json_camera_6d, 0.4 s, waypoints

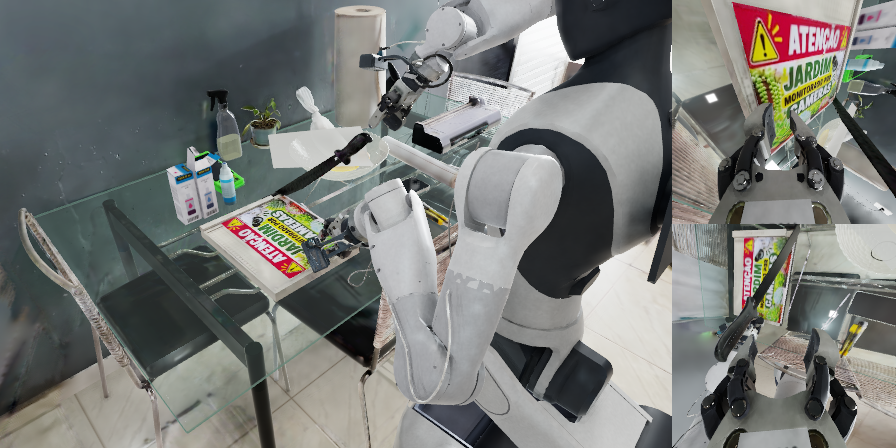R 100 -226 1058, -56 64 53, 56 -18 81, 67. L -34 51 1072, -59 33 74, -44 -90 4, 19. Camera 727, 0 -82 -57
{"right": {"position": [0.100, -0.226, 1.058], "rotation": [-0.613, -0.746, 0.260, 0.562, -0.181, 0.807], "gripper": 0.067}, "left": {"position": [-0.034, 0.051, 1.072], "rotation": [-0.673, 0.301, -0.676, -0.443, -0.896, 0.042], "gripper": 0.019}}

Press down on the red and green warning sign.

{"right": {"position": [0.088, -0.228, 1.046], "rotation": [-0.559, -0.644, 0.523, 0.669, 0.023, 0.743], "gripper": 0.066}, "left": {"position": [-0.084, 0.028, 1.105], "rotation": [-0.825, 0.273, -0.494, -0.422, -0.880, 0.219], "gripper": 0.002}}
